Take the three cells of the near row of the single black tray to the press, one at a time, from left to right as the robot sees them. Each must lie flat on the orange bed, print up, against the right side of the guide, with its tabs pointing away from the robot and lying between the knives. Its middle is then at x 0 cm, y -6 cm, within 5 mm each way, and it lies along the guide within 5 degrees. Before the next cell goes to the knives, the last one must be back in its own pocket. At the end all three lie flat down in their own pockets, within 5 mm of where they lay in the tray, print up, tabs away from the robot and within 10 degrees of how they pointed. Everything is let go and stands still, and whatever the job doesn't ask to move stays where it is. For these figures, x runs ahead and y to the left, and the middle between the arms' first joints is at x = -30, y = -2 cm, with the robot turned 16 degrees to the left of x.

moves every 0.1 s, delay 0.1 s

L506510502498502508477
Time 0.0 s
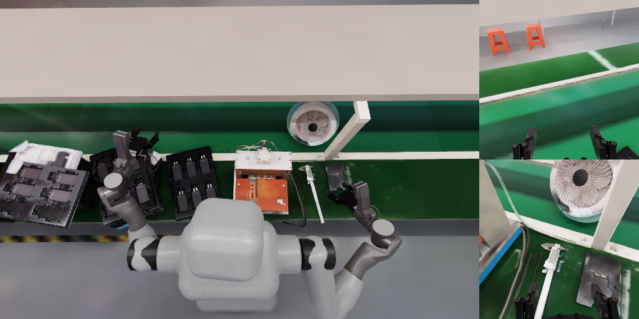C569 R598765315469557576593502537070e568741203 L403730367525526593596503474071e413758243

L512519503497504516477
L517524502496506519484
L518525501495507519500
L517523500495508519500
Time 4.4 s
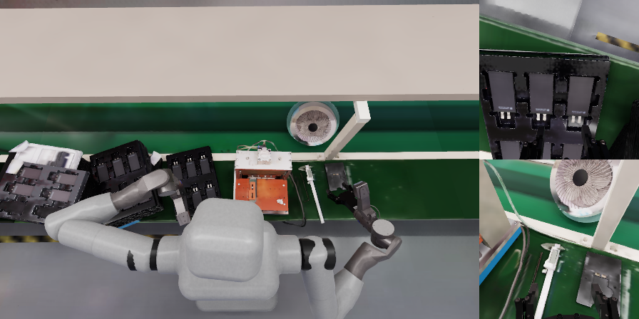C569 R598765315469557576593502537070e568741203 L435778309501600503405502469049e362699269

L498501493498505501500
L498500494498504501500
L498500497
hold
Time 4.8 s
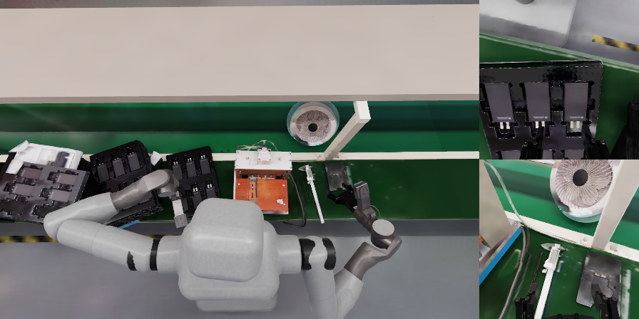C569 R598765315469557576593502537070e568741203 L434779306500600500403500475049e362698269

hold
hold
L496505500
L493510500
L489517499
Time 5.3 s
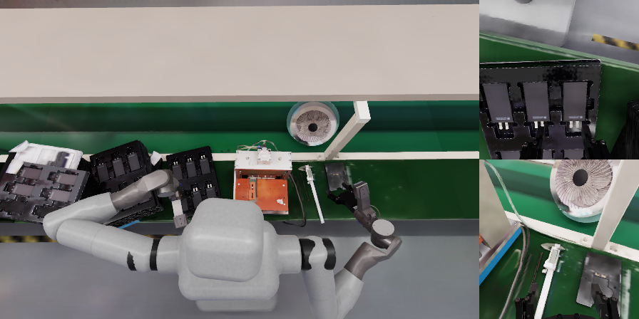C569 R598765315469557576593502537070e568741203 L433780306500600500403500475049e362697268

L488519498
L490514497
L494512498
L495512500e500496502
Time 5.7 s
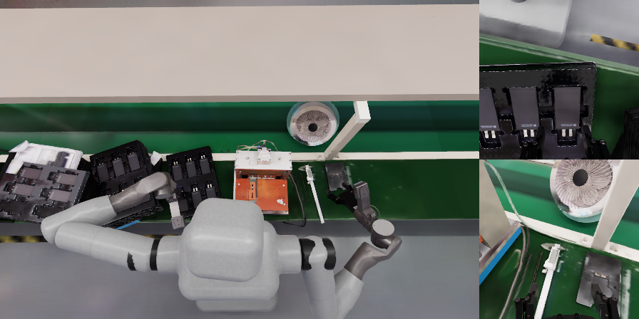C569 R598765315469557576593502537070e568741203 L430785306500600500403500475049e361697266

L496512499e500496503
L496508501
L497506501
L499506500
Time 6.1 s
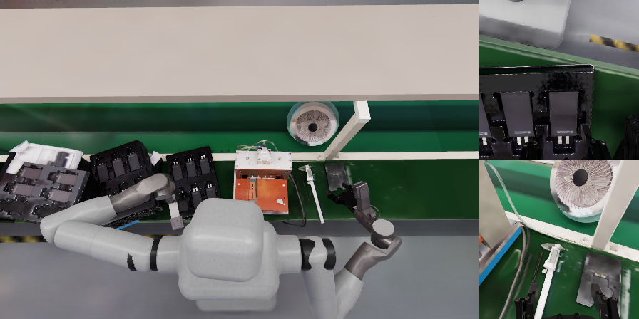C569 R598765315469557576593502537070e568741203 L428789306500600500403500475049e361696266

L499507499
L500508499
L500507500
L501504500
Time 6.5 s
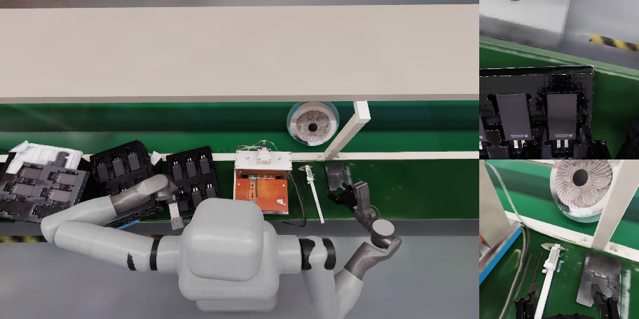C569 R598765315469557576593502537070e568741203 L427792306500600500403500475049e361697266

hold
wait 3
L500503500
L500506500500501500500
L500506500
